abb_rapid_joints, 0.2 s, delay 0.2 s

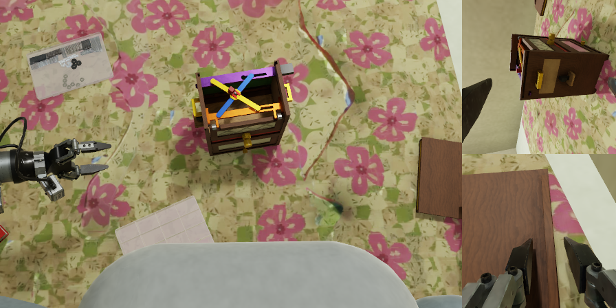R joints -75 30 -9 49 80 17 -16, 306 -660 44, 70 -12 -71, -18 -98 -1, 32. L joints 15 -13 69 -79 67 -43 -55, 335 263 294, 18 -93 -33, -20 30 -93, 101. Camera 97 6 1200, 26 0 -97, -2 -100 0
T_ROB_R: MoveAbsJ [-75.0,30.4,-9.4,49.0,79.6,17.4,-15.6], vmax, fine, tool0;
T_ROB_R: g_MoveTo 31.8;
T_ROB_L: MoveAbsJ [15.2,-13.2,69.0,-78.5,66.6,-43.0,-55.3], vmax, fine, tool0;
T_ROB_L: g_MoveTo 100.6;

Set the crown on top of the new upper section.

T_ROB_R: MoveAbsJ [-72.1,32.4,-10.0,45.4,78.2,16.6,-16.9], vmax, fine, tool0;
T_ROB_R: g_MoveTo 32.4;
T_ROB_L: g_MoveTo 101.4;
